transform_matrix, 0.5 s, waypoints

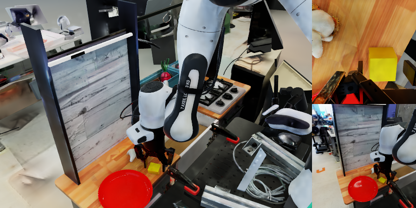R 484 62 23, -2 -1 -100, -91 -42 2, 65. Camera 44 567 752, 54 -63 -56, -76 -65 0
matrix: 0.417 -0.909 -0.019 0.484 -0.909 -0.417 -0.011 0.062 0.002 0.022 -1.000 0.023; gripper: 0.065

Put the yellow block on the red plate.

matrix: 0.413 -0.911 0.001 0.487 -0.911 -0.413 -0.002 0.062 0.003 0.000 -1.000 0.016; gripper: 0.000
